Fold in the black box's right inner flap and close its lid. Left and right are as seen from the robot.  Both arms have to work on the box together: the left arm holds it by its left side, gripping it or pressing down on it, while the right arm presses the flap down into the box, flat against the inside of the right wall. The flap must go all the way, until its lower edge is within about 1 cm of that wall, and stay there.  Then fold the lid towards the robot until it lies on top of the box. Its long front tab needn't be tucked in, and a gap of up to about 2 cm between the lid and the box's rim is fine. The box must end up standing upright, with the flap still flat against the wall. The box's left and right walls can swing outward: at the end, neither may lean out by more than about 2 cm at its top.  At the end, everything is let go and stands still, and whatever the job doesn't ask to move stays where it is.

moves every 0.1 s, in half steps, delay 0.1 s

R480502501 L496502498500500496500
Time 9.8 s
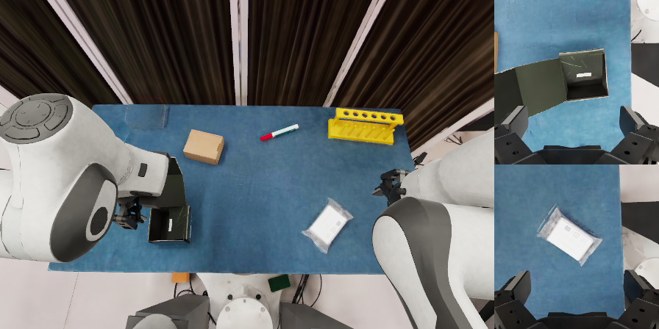C568 R570638278499600502489502401085e559556158 L447640287500600502490501401085e435556168

R462506502 L494506498500498494500
R438510501500498500488 L490510497499498490488
R432512504500498498488 L488512497499500488488
R440510503500498498490 L488510497499500488491
R440512505500498500490 L488510497499498490490
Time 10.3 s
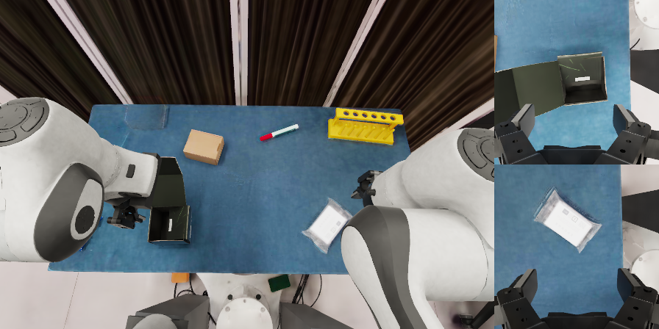C568 R556640278501600502491502400073e560556159 L444642286508600501491501400073e434556168

R438514505500498502490 L492512496499498490490
R432516504498498500491 L490514495499498488494
R430516504498498498489 L488514497499498488491
R430514506500500498491 L488514497499498488491
R432514506500500500491 L490516497499498488494
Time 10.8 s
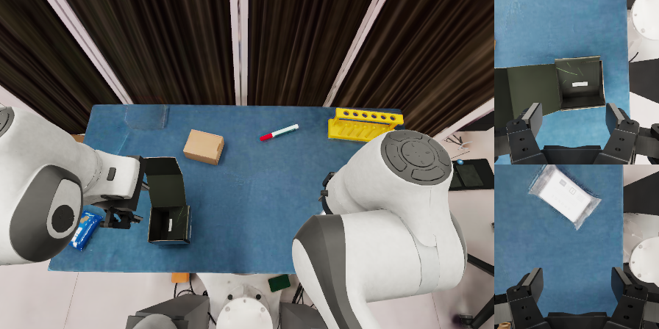C568 R539644279501600502493502400057e560554163 L442645285518598500493501400054e432556168

R432518504500498500488 L488518497499500488491
R432518506500498500491 L488520499499500488491
R430520506500498500493 L488518499499498488494
R430520504498498500491 L488520499499498488490
R432520506498498500491 L488520497499498488490
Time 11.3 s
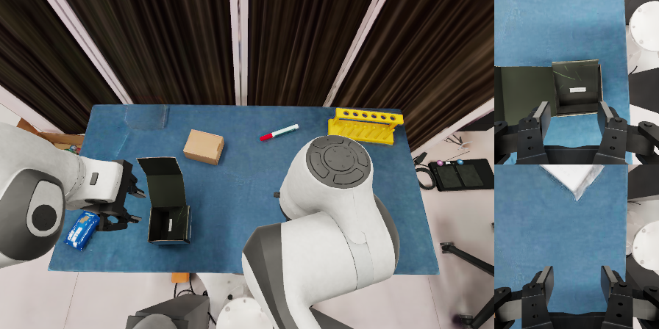C568 R521649279501600502495502400042e558551170 L438649284528596499495501400044e431556170

R432520506500498498493 L488522497499498488492
R430522506500498498491 L486522499499498488491
R432522504500498500491 L488522499499498488491
R432524506500500500494 L488522499499498488491
R462514504 L492514498500500494500
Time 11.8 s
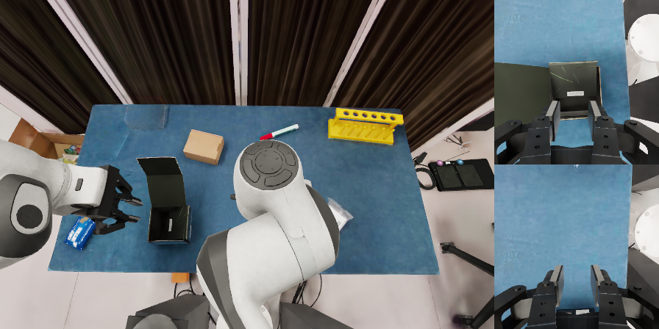C568 R503654280501600501497501400027e555549180 L435655283539592499497500400026e429555172

R460514502500498498491 L492516498500500494491
R450516505500498500491 L492520498500498492490
R426528504498498500491 L488528497499498488494
R456520504 L492516500500500492500
R462516508500500498491 L492514500500500492491
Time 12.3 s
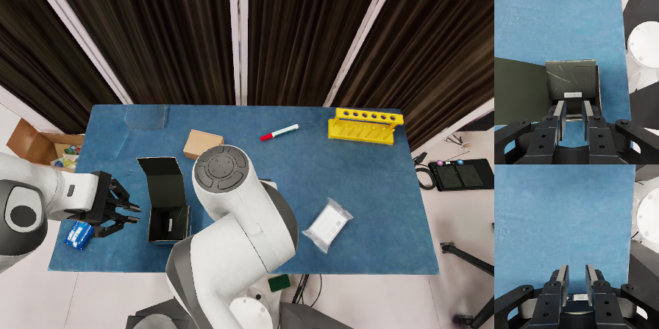C568 R490659280501600500499500400018e552548191 L433660282545589499498500400017e427553176

R450518507502498498491 L492518500499498490491
R426530502500498498493 L488530497499498488491
R456520504 L492518500500500494500
R464516508500498500491 L494516500500500494492
R450518505500498500491 L492520500499498490492
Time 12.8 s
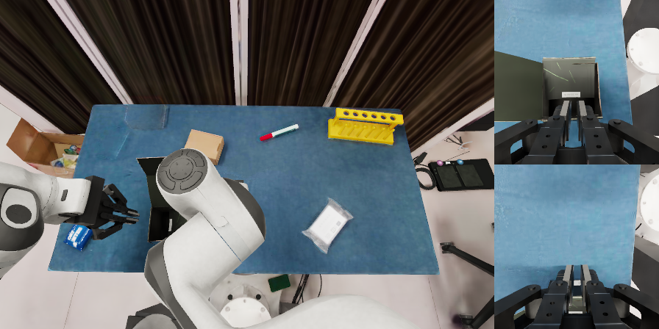C568 R479663282502600501500501400008e549549203 L431664282551586499499500400005e426552181

R428532502500498498492 L488532497499498486495
R454522506 L492520500500500492500
R460518510 L494516502500500494500
R450522505500498500500 L492520500500498492500
R428534502 L486534497497498488499
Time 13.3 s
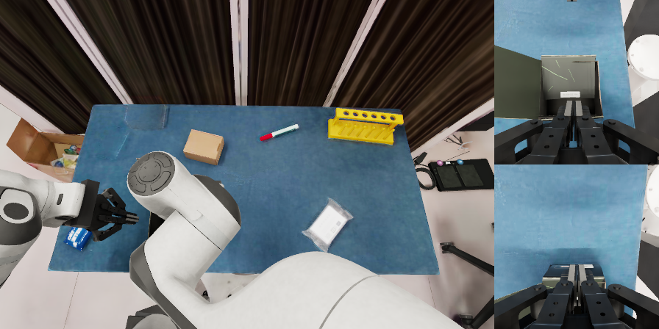C568 R465670282503600501502501400001e546552215 L429670281558581499500499400001e424551188

R454526504 L490522501500500492499
R466516508 L494516504500500494499
R468512504500498498499 L496514500500498494499
R458520500 L492522496500498492499
R468520506 L492516500
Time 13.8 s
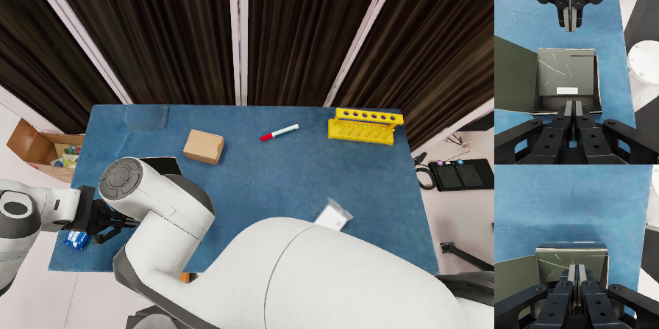C568 R453676282503600499503499400001e542556226 L427676280564577499502498400001e423549196

R478512507 L496510502500500496499
R482508501 L498508502
R484508501 L498508500500500496499
R488508505 L496508502
R488508505 L496506502
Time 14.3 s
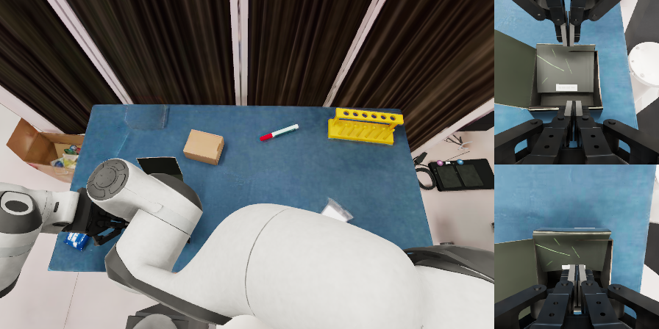C568 R449678283503600500503499400001e539560231 L426678280566575500502498400001e423549201

R486508501 L498506500500500498499
R486508501 L498506500
R490506503 L498506500e505498520
R496504504 Le507498516
hold
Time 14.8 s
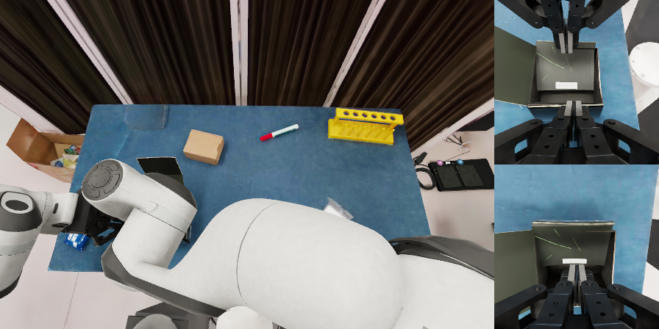C568 R446679283503600499503499400001e537561233 L425679280566575500502498400001e423549203

hold
hold
hold
R496508500500498498499 L504522502
R494516500 L510544501500500498499
R492522500500500496499 L514554501
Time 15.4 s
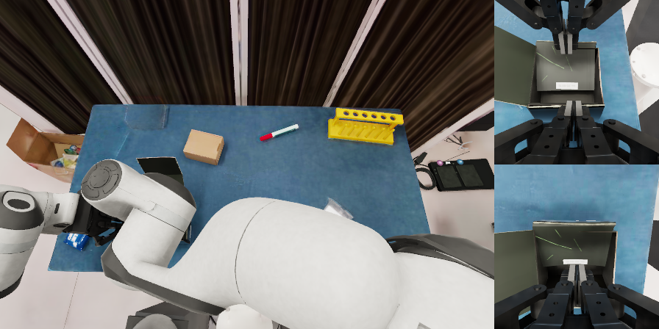C568 R446681282504600499504499400001e536562234 L426683280567574500502498400001e424549207

R494522502502500496499 L512544503
R494522502502500494499 L510526505
R494524500 L510522501
R494528502500500494499 L510518501
R496528502 L506516502
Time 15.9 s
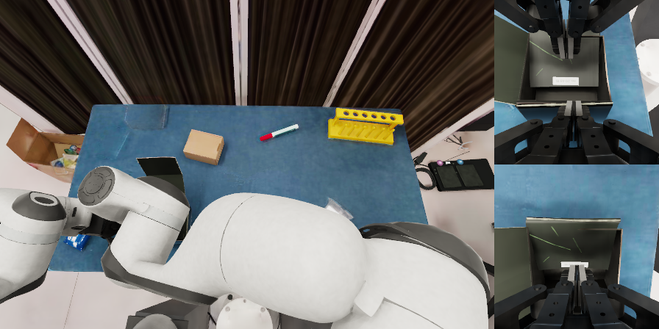C568 R445687283509600500504500400001e533566237 L429691280567574499502498400001e427549218

R498528502500500494499 L502512502
R498528502502500494499 L500512500
R500534502502500494499 L500512500
R498538500500500494499 L500510500
R502538500500500492499 L500510500
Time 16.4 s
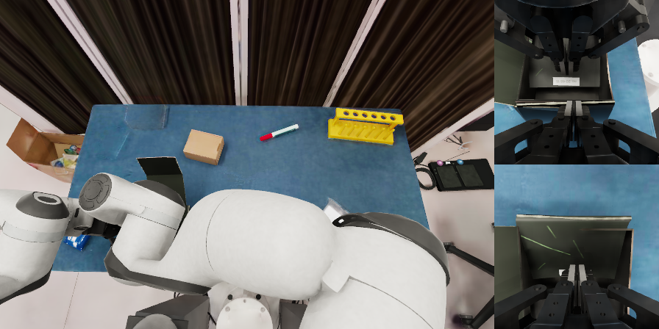C568 R445696282514599500504499400001e528571241 L429691280568573500502498400001e427550221

R500536504502500492499 L500510500
R506530502502500492499 L500510500
R512524501501500490499 L500510500
R520514503500500492499 L500510498
R520508503500500494499 L500510498
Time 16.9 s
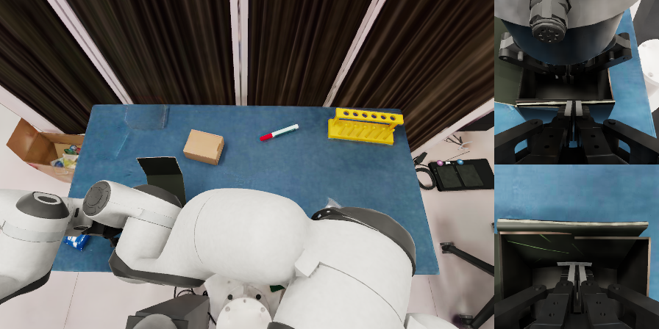C568 R447704283522597501504500400001e525575243 L429691280568573500502498400001e427550221

R524504501 L500510498
R526500501500500498499 L502510498
R520496499 L502510498
R514496499 L502510498
R506500500 L502510498
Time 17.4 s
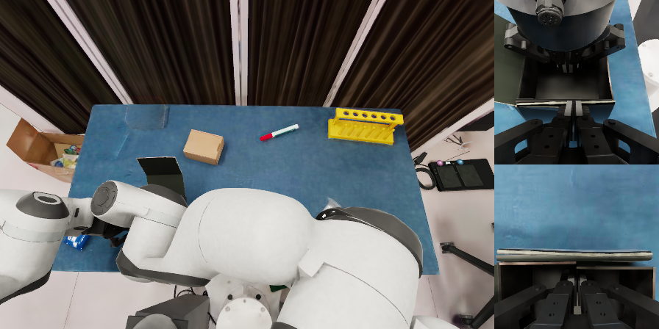C568 R452704283524597500504500400001e526574243 L429691280568573500502498400001e427550221

L502510498
R494490498 L502510498
R486478499500500504499 L502510498
R486450499499500512499 L502510498
R496436496499498518499 L500510498
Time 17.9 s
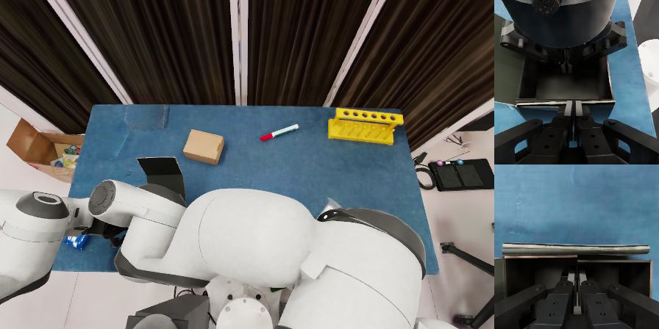C568 R449700283521598501504500400001e527572241 L429691280568573500502498400001e427550221

R506448498499498516499 L502510498
R508464496499500514499 L502510498
R502472494497500516499 L502510498
R506466498497500516499 L502510498
R510468497499500512499 L502510498
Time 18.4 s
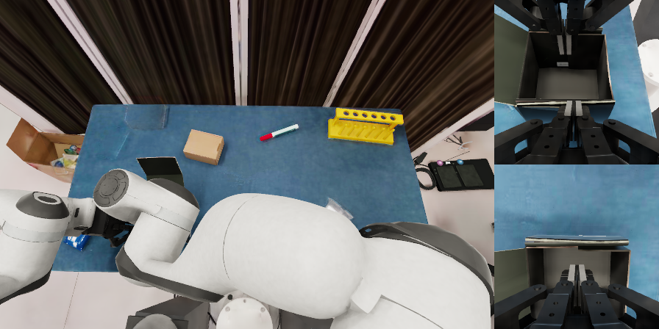C568 R451688284507600500504500400001e535564236 L429691280568573500502498400001e427550221

R504484494498500506499 L502510498
R506492496498500508499 L502510498
R510492501499500510499 L502510498
R514488505501500512499 L502510498
R514490499501498510499 L502510498
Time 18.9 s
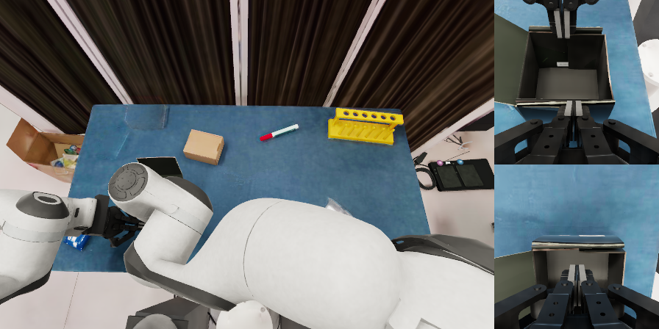C568 R452685285499600500503500400001e539561232 L429691280568573500502498400001e427550221

R510490497499498510499 L502510498
R512492499499500510499 L502510498
R508494502 L502510498
R502498496 L502510498
R498498496 L500510498
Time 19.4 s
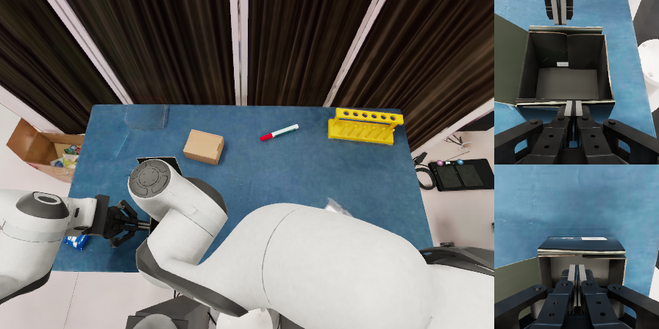C568 R454684284493600500504500400001e542558230 L429691280568573500502498400001e427550221

L502510498
L502510498
L502510498
L502510498
L502510498
L502510498
L502510498
L502510498
L502510498
L502510498
R521500519499500514499 L500510498
R542500540499500528499 L502510498
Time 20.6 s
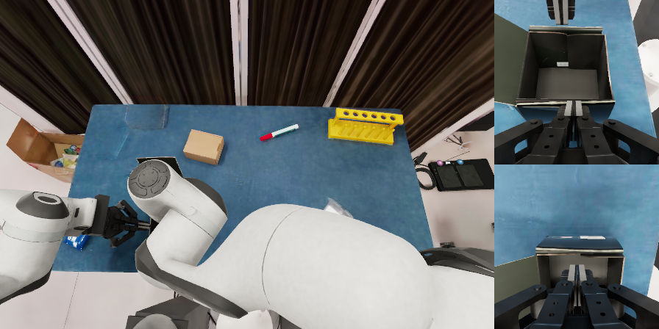C568 R454683285490599499504499400001e543558230 L429691280568573500502498400001e427550221

R542502534499500522499 L502510498
R528504529499500522499 L502510498
R506496532498498530499 L502510498
R521500561498500536499 L502510498
R520506567498500536499 L502510498
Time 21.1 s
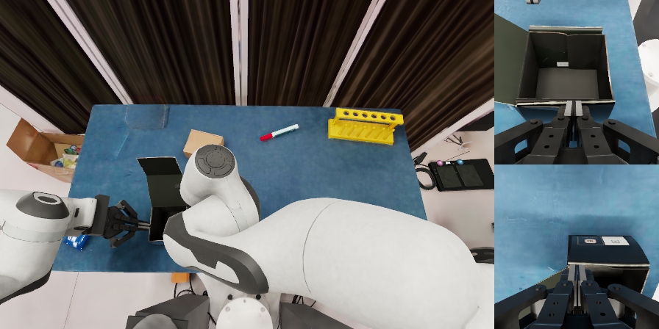C568 R465683298465594499503500400001e552559234 L429691280568573500502498400001e427550221

R487504563498498538499 L502510498
R487504563498498538499 L502510498
R495506548497500526499 L502510498
R494506546499500524499 L502510498
R486504547499500526499 L502510498
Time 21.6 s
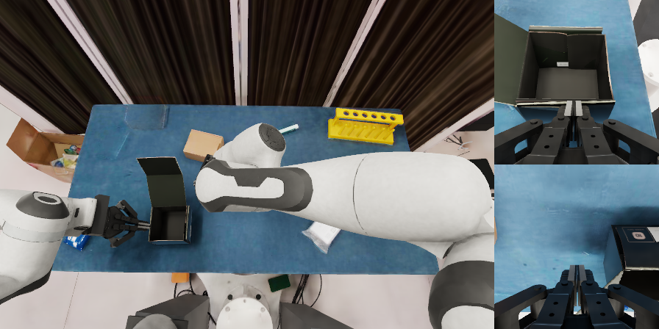C568 R464685312441581497504500400001e567570250 L429691280568573500502498400001e427550221

R477506551499500528499 L502510498
R476516545499500522499 L502510498
R455506514499500510499 L502510498
R440498499 L502510498
R457496480 L502510498
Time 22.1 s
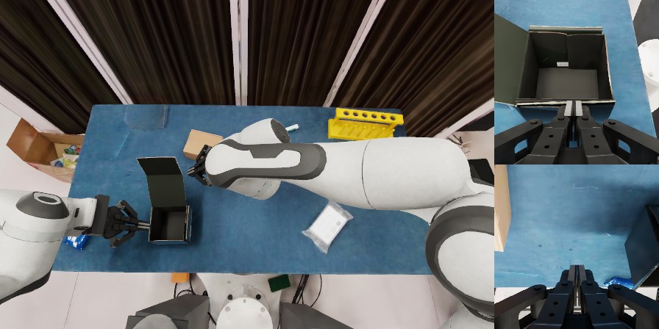C568 R455686319429570496504499400001e573580259 L429691280568573500502498400001e427550221

R480498471 L502510498
R500484454 L502510498
R501468448 L502510498
R503464438 L502510498
R502470434 L502510498
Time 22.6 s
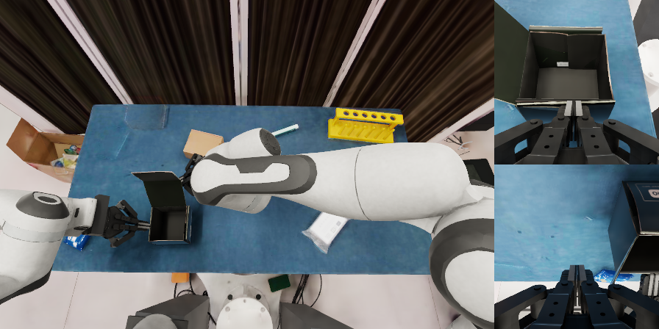C568 R452680308429571497504499400001e572575255 L429691280568573500502498400001e427550221

R504474434 L502510498
R505472436 L502510498
R502482462 L502510498
R502490462 L500510498
R502496454 L500510498
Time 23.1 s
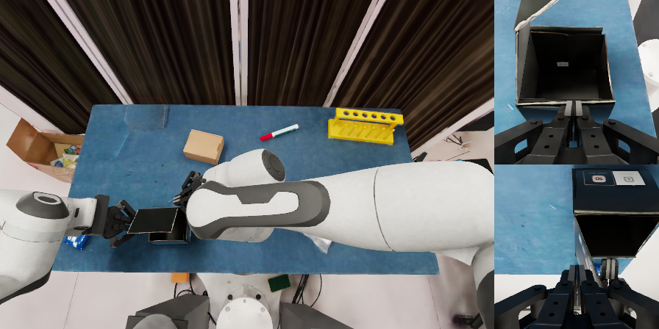C568 R453675294429571497504499400001e575569249 L429691280568573500502498400001e427550220

R503502440 L492502498
R503510446 L484494499
R500524462 L466478496498500502514
R498532468 L456460496
R499536478 L450448497500500500528
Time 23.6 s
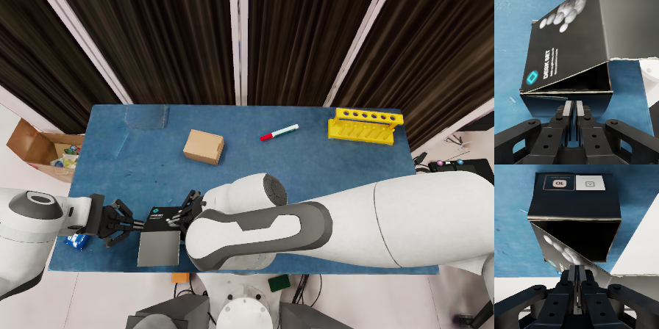C568 R454679281429571497504499400001e577570249 L423688280567574500502498400012e426549217

R497534484 L454446496500500500520
R498526492 L462454496498500500513
R498520494 L470460496498500500540
R498516496 L478466497498500500537
R496512498 L484468497498500500534
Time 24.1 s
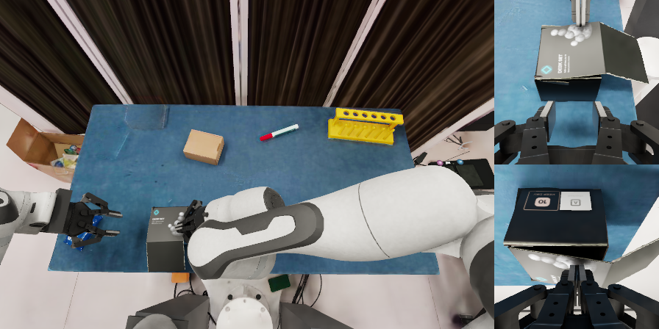C568 R454685278429571497504499400001e577575255 L414676280567574500502498400044e423549208

R496512498 L486474497500500500526
R496510498 L488480497500500500518
R498508500 L492486498498500500509
R498506500 L492488496498500500517
R498506500 L494486498500500502515
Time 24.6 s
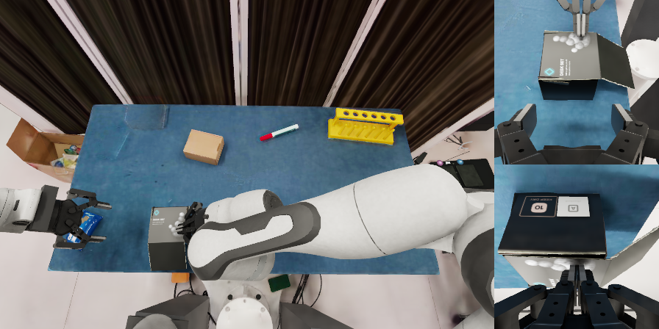C568 R454687278429571497504499400001e577577256 L411671280567574499502498400069e423549204

R496506500 L494486498500500502516
R496506500 L496484498500500500510
R496504500 L496490498
R496504502 L498496498
R498502502
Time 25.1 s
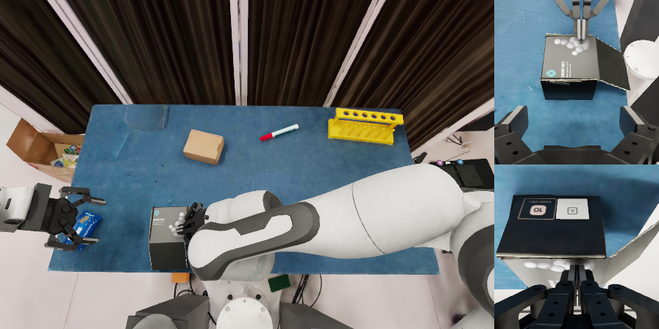C568 R454688278429571497504499400001e577578257 L410668280567574500502498400085e423549202

hold
hold
hold
hold
R504486500500500500514
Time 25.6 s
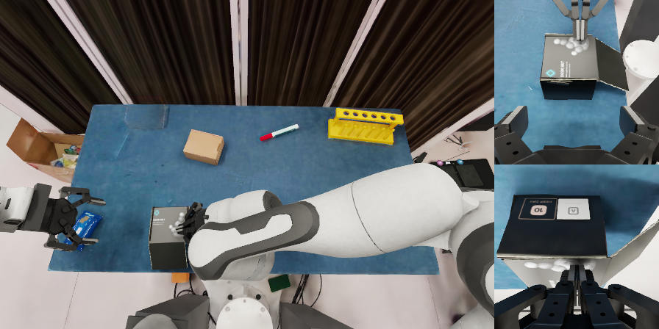C568 R454688278429571497504499400001e577576255 L410668279567574500502498400085e423549201

R508472500500500500512
R524440499502500494540
R536422498501500488540
R540412496499498482540
R538416496497498482540
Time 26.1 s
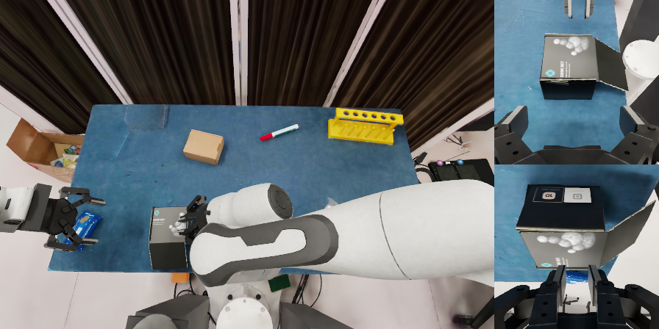C568 R459673278434575498504501400031e578565241 L410668279567574500502498400085e423549201

R532438498497500488540
R526458499500500494540
R512486493500500498538
R506498494500500498529
R500504494498500498521
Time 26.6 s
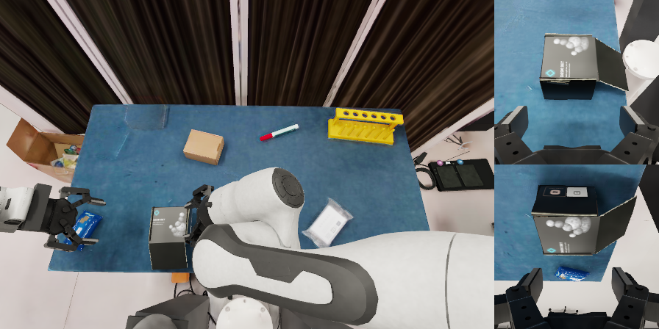C568 R463664278438578498504500400072e578554224 L410668279567574500502498400085e423549201

R500502498500500498513
hold
R502504498
hold
hold
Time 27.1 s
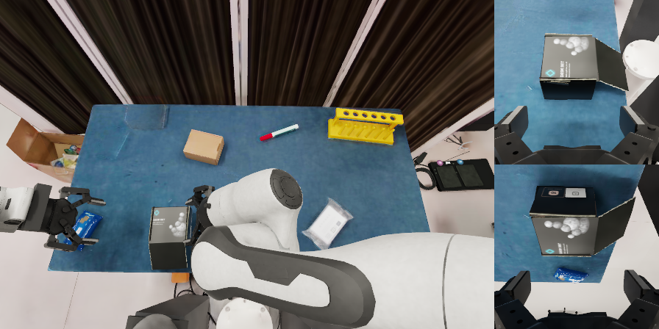C568 R463664278439579498504500400085e578554223 L410668279567574500502498400085e423549201

hold
hold
hold
hold
hold
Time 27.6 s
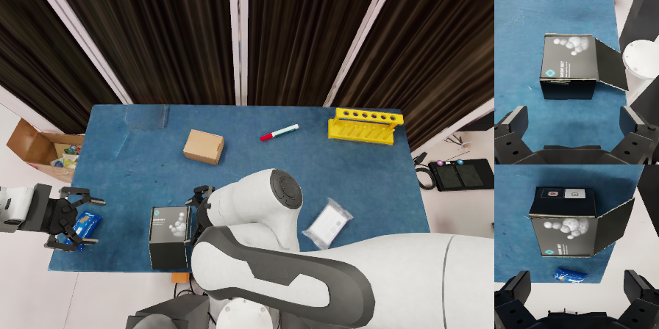C568 R463664278439579498504500400085e577554223 L410668279567574500502498400085e423549201

hold
hold
hold
hold
hold
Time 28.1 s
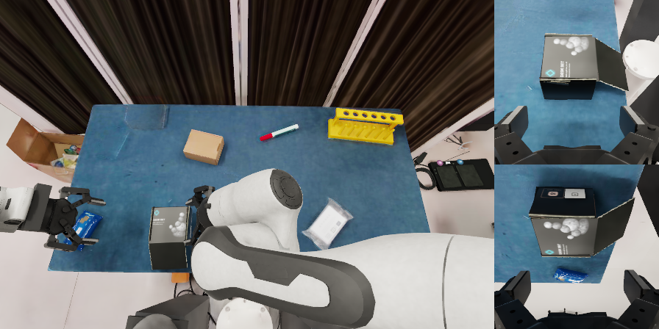C568 R463664278439579498504500400085e577554223 L410668279567574500502498400085e423549201

hold
hold
hold
hold
hold
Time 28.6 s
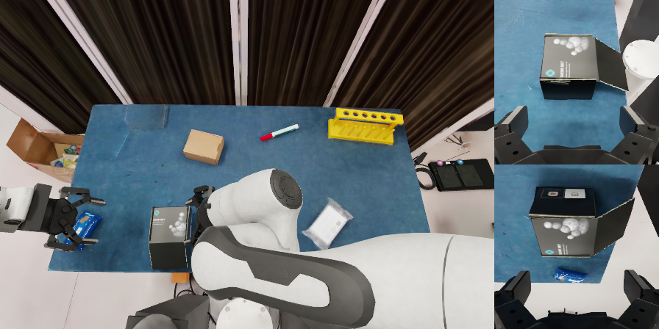C568 R463664278439579498504500400085e577554223 L410668279567574500502498400085e423549201

done
